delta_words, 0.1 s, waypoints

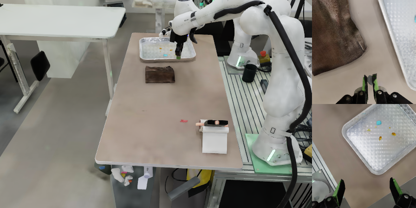R 267 619 1689, -28 90 -33, -85 -7 52, 87. L 135 785 1366, -3 100 8, 27 -7 96, 12. Camera 869, 0 64 77, 100 0 0

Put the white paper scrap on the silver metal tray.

R down 1 near 1 tipaway 0 L right 27 away 111 tipnear 1 close 12
